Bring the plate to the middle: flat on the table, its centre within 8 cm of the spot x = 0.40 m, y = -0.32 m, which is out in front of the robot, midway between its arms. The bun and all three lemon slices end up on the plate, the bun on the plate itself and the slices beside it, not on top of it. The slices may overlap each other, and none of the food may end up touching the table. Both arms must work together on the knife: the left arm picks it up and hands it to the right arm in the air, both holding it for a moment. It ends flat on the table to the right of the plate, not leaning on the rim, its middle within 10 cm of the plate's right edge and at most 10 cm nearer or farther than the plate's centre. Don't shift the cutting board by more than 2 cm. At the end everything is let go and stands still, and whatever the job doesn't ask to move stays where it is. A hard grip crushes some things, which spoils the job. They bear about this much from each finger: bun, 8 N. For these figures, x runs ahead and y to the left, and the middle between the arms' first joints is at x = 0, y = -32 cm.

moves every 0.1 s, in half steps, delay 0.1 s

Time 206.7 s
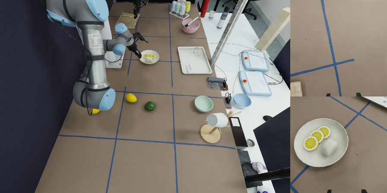C554 R488703499533591524559500419048 L475697641481597484477480405043

L500508504
L496528521
L489560548504500502500
L479596583508500503500
L467628620513500505500
L454652662515500504500
L437662703517500504500
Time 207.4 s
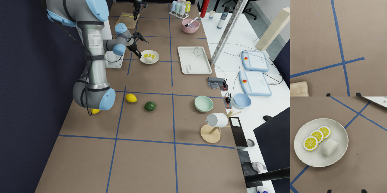C554 R488703499533591524559500419048 L473709652479597487477482404043

L447626669515500504500
L434620699515500504500
L425608726517502504500
L438582684512502503500
L428574716514502502500
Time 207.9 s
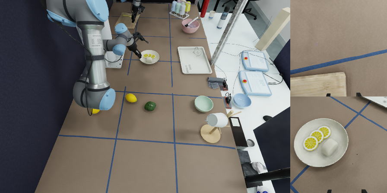C554 R488703499533591524559500419048 L463729681477597495476489403043

L424556736514502500500
L439540692512502501500
L435526711512502501500
L438508712512502501500
L440496712512502501500
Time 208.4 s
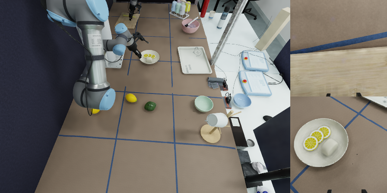C554 R488703499533591524559500419048 L454736712477597501475495403043

L446486695510502501500
L459484654508502501500
L473486602506502501500
L485490560
L492494533
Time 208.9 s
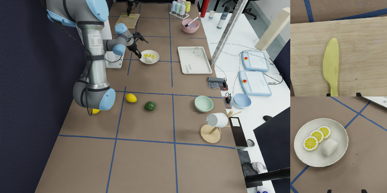C554 R488703499533591524559500419048 L447734734476597505474499403043

L496498517
L499500510
L499500506
hold
hold
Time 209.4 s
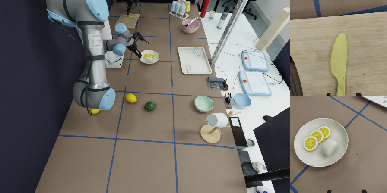C554 R488703499533591524559500419048 L446734737476597506474500403043

hold
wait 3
L506512497500500498500
L512522499500500496500
L514524496
L511532495
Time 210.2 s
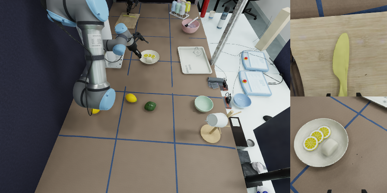C554 R488703499533591524559500419048 L447735738477597507474500403043

L507534495
L506532495
L504528496
L502524496
L502516496
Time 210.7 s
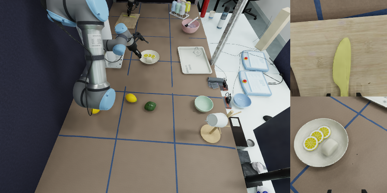C554 R488703499533591524559500419048 L448739738478597507474501403043

L502510496
L502506496498500498460
L502504496498500500460
L502504496498500500460
L500504496
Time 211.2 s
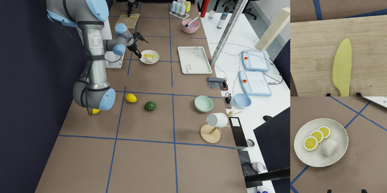C554 R488703499533591524559500419048 L448740738478597506474500403031

L500502496500500500469
L500500498500500500484
L500488498500500500485
L500476498500500500485
L500464498500500500485
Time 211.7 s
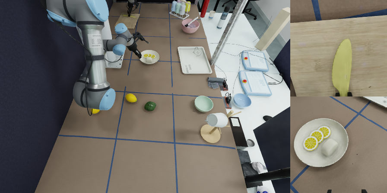C554 R488703499533591524559500419048 L448740737478597506474500403015

L500456502
L502452498
L502454496
L500466498
L500476500
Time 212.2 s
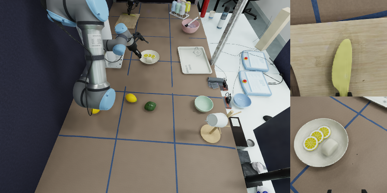C554 R488703499533591524559500419048 L448735736478597505474499403015

L498486502
L498492504
L498494504
L498496504
L498496504
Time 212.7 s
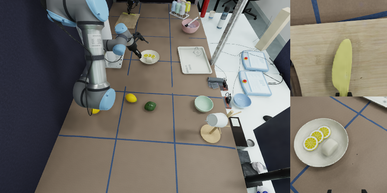C554 R488703499533591524559500419048 L448733736478597505474499403015

hold
hold
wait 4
L503504490
L508508467498498500490
L518516429498494500490
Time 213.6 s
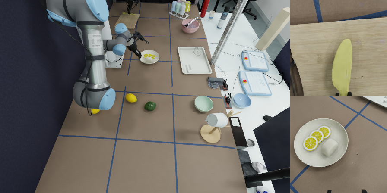C554 R488703499533591524559500419048 L448732736478597506474500403015

L531522382496490500490
L545522334494484499490
L559516290492480499490
L570504252490476499490
L555498298492482501490
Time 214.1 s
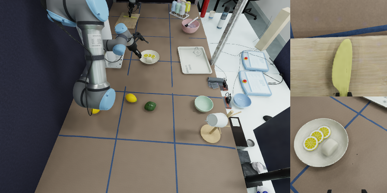C554 R488703499533591524559500419048 L454735714478597502481498402015

L561478280492480501490
L567456261490478501490
L554458307492482501490
L560434284490478501490
L562406269490476501490
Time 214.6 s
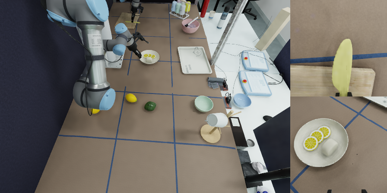C554 R488703499533591524559500419048 L462732685477597496491494401015

L549418315492480501490
L552390299490478501490
L547366297490478501490
L544338290488476501490
L532364335490482501490
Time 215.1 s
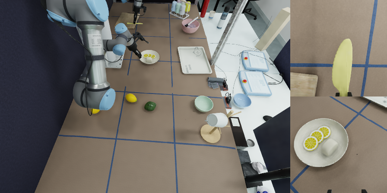C554 R488703499533591524559500419048 L471716651478597488503488401015

L525352346490480501490
L516344361490482501490
L509336370490480503490
L503334383490482503490
L497348404492484503490
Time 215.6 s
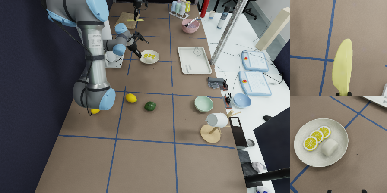C554 R488703499533591524559500419048 L474692628478596481513484402015

L494372426492486501490
L492404449494490501490
L494438468496494500490
L496464482
L499480490
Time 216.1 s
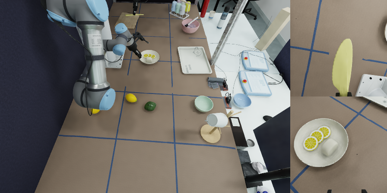C554 R488703499533591524559500419048 L474677620479595477519481404015

L499490494
L500494496
L500496496
hold
hold
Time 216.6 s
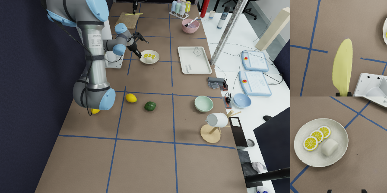C554 R488703499533591524559500419048 L473676619479595477519481404015

hold
L506508495
L518526484502496500490
L536552462504492502490
L559584435506488501490
L579612400508482503490
L597636362511478505490
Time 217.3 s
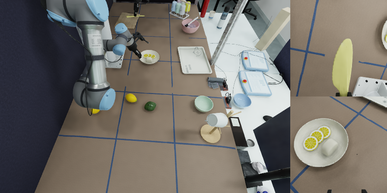C554 R488703499533591524559500419048 L478682613479595477523482404015

L607650323513474505490
L584618352511480505490
L585618323513478505490
L583612293513476505490
L563588332510480503490
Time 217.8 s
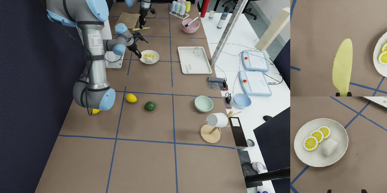C554 R488703499533591524559500419048 L491700592480596480533487407014

L563584296510478503490
L558576268512476503490
L543556310508480503490
L538548284510478503490
L530534269510478503490
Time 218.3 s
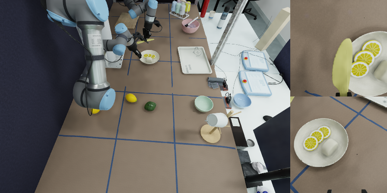C554 R488703499533591524559500419048 L502712558480597483545493411014

L522522252510476503490
L514508249510476503490
L506496270510478501490
L498488307508482501490
L496488358506486501490
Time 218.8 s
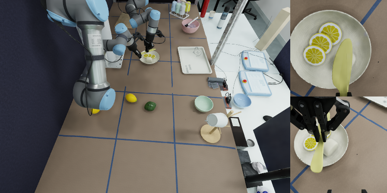C554 R488703499533591524559500419048 L505715526481597485555498416014

L494492408504492502490
L494496448
L495500474
L497502488
L497502494
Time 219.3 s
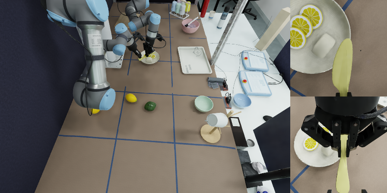C554 R488703499533591524559500419048 L505713512481597486559500419014

L498504496
L498504498
hold
hold
hold
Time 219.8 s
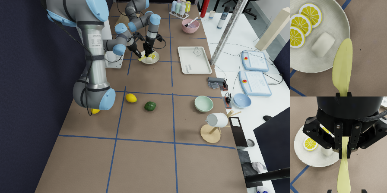C554 R488703499533591524559500419048 L504713511481597487559500419014

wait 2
R502512504502502498500
R505522509
R510532513503504494500
R512540515505504493500
R512538515505504493500
R512540515505502493500
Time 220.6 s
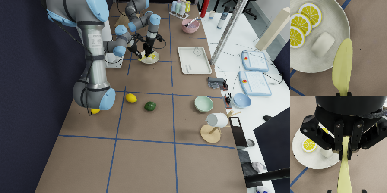C554 R489706501535590525558500419048 L504713511481597487559500419014

R512542513
R511546511
R509536507
R507528505
R504520504
